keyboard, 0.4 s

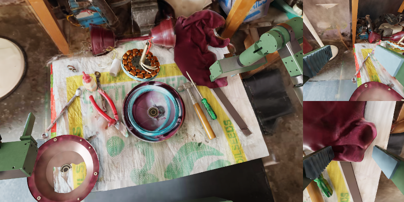R 292 701 361, -5 98 18, 96 0 27, 76. L -339 555 142, -9 38 92, 99 -2 10, 86. Camera 743, 4 94 34, 100 -4 0

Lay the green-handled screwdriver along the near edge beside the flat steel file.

R> d4 r12 s11 i1 x36
